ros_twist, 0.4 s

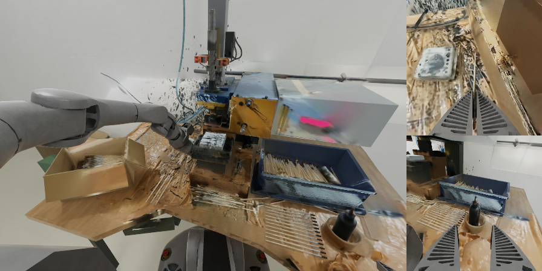R -66 -410 136, 87 2 -49, 8 -99 10, 73. L 470 110 15, 46 -27 -85, -50 -87 0, 5. Base. Camera -236 27 588, 85 3 -53, 3 -100 -1

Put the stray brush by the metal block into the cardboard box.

right_twist: {linear: {x: 0.000, y: 0.000, z: 0.000}, angular: {x: 0.00, y: 0.00, z: 0.00}}
right_gripper: {position: 0.074}
left_twist: {linear: {x: -0.002, y: 0.010, z: 0.028}, angular: {x: 0.00, y: 0.01, z: 0.00}}
left_gripper: {position: 0.000}
cmd_vel: {linear: {x: 0.000, y: 0.000}, angular: {z: 0.000}}
